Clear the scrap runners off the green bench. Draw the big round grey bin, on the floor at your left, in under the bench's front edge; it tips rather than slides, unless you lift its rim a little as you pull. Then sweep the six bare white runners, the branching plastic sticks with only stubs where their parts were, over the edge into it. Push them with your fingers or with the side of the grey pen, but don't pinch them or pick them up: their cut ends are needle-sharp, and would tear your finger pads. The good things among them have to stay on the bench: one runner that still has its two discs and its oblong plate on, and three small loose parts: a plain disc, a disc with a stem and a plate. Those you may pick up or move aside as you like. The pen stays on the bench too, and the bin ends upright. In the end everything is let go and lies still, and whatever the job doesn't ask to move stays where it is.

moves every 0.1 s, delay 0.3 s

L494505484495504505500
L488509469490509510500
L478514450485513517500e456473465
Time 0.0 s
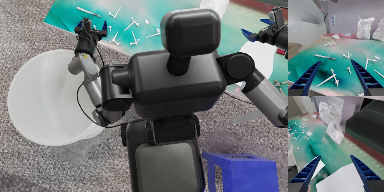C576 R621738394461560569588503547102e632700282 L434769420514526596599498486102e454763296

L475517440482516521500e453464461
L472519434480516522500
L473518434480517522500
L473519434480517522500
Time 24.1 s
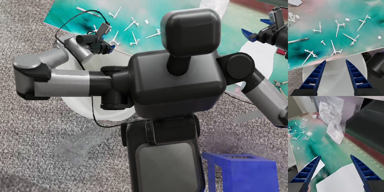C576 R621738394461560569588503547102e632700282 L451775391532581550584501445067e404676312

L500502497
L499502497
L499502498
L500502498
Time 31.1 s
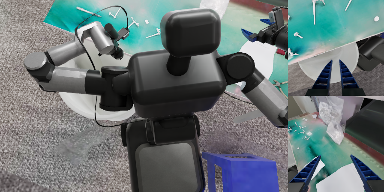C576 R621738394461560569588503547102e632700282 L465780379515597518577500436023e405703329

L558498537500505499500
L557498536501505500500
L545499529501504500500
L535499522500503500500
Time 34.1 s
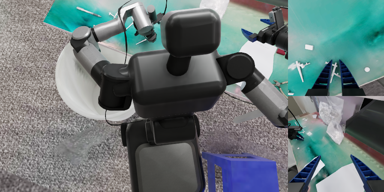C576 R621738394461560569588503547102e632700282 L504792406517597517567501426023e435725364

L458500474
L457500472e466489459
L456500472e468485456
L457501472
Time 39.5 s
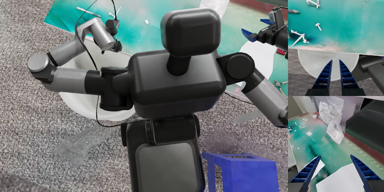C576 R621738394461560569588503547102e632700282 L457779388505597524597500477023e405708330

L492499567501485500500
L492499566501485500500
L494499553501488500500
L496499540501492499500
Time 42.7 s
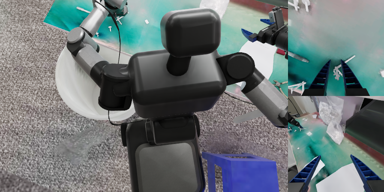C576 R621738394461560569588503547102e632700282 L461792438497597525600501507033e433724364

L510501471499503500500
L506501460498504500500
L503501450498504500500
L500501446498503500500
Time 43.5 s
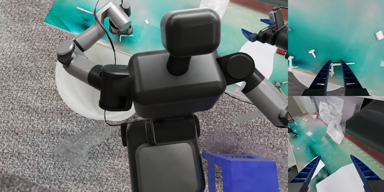C576 R621738394461560569588503547102e632700282 L468792409500598521600501498033e422727350

L501501447498503500500e481487476
L501493452499503500500e482482480
L501486458500503500500
L495471485502503500500
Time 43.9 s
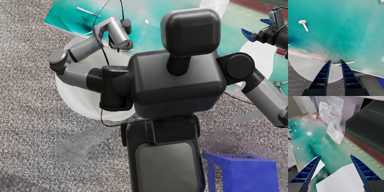C576 R621738394461560569588503547102e632700282 L468792387501598518600501493033e414726340

L489457510502504500500
L476469541504504500500
L465489558505503499500e494478498
L459498561504501499500e497487501
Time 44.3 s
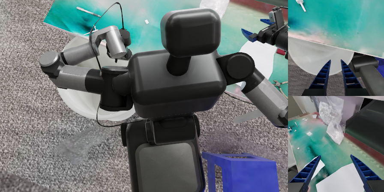C576 R621738394461560569588503547102e632700282 L467784375502599517599500488033e409718335

L459498560503502500500
L469498548
L477498537502500500500
L489498520
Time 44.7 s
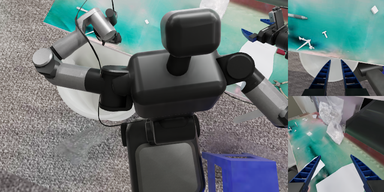C576 R621738394461560569588503547102e632700282 L453779397504598522598500481033e407710335

L497499506
hold
hold
hold
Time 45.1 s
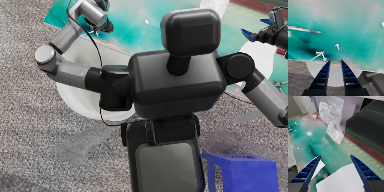C576 R621738394461560569588503547102e632700282 L445778409504597524598501480033e408711339

L491500515500500499488
L481500530500501499488
L469499546501500499493
L465499554
L471507542
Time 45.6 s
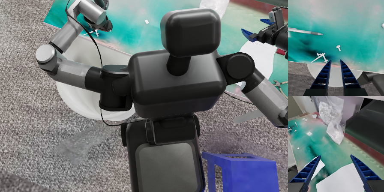C576 R621738394461560569588503547102e632700282 L443779413505597523598500479026e410711341

L479515528
L488524510
L495527499
L498525488
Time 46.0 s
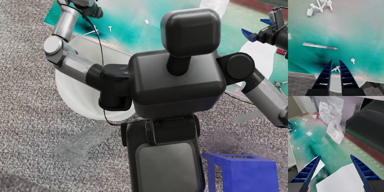C576 R621738394461560569588503547102e632700282 L431781431506597524598500479022e415713350

L496520484
L496510482
L496503479
L495500472
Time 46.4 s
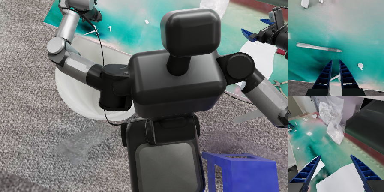C576 R621738394461560569588503547102e632700282 L429790430506597524598499479022e416717350

L494500466
L493501458
L493500454e482489458
L492502449e484484455
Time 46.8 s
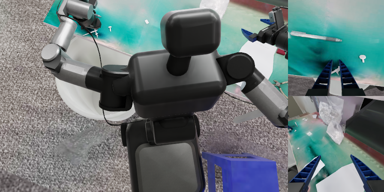C576 R621738394461560569588503547102e632700282 L427792421505597524598500479022e411716341

L492503447
L493490458506501499500
L495476471513501497500
L494470484516500497500
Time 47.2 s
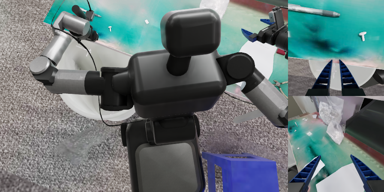C576 R621738394461560569588503547102e632700282 L424792402506597525598500479022e404708324

L497483489509500499500
L499483493509500500500
L501485497508501499500
L500496492
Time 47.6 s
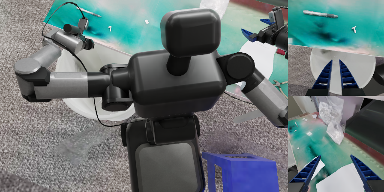C576 R621738394461560569588503547102e632700282 L423783393510590542598499479022e403682312

L500501496
hold
hold
hold
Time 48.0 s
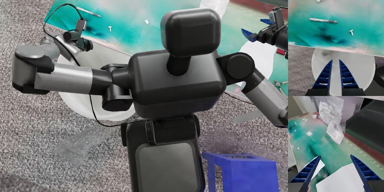C576 R621738394461560569588503547102e632700282 L422778392511586549598500478022e408667315

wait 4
L498490495499500500540
L496481491499500500540
L493473487498500501540
L492469483496500501540e567443551
L494476482495501502534
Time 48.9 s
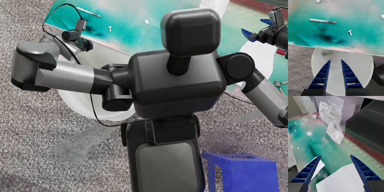C576 R621738394461560569588503547102e632700282 L423775391512586549598499478046e413661319

L493480487497500502518
L497489494499500501505
L498496499
hold
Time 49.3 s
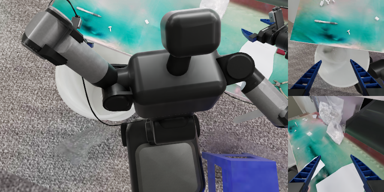C576 R621738394461560569588503547102e632700282 L421764386511588546598499479099e432643332

hold
hold
hold
hold
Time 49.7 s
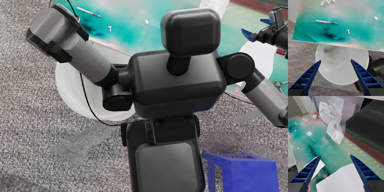C576 R621738394461560569588503547102e632700282 L420762385510588546598500478101e436641333

hold
hold
hold
hold
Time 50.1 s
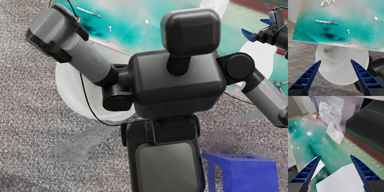C576 R621738394461560569588503547102e632700282 L420762385510588546598500478101e436641333

hold
hold
hold
hold
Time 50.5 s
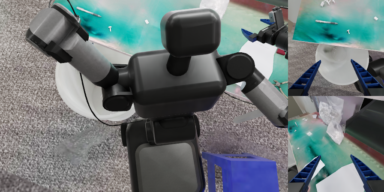C576 R621738394461560569588503547102e632700282 L420762385510588546598500478101e436641333

done
